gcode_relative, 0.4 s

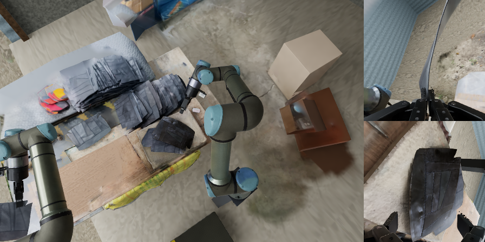R 531 -391 125, -25 69 -68, -39 57 72, 87. L 524 502 318, -64 55 -54, 72 19 -66, 5. Camera 18 6 1372, 34 -26 -91, -61 -79 0

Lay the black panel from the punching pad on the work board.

T1 G91 G1 X0.4 Y7.0 Z-15.1 A1.6 B1.3 C1.2 S87.2
T2 G91 G1 X0.0 Y0.0 Z0.0 A0.0 B0.0 C0.0 S0.1
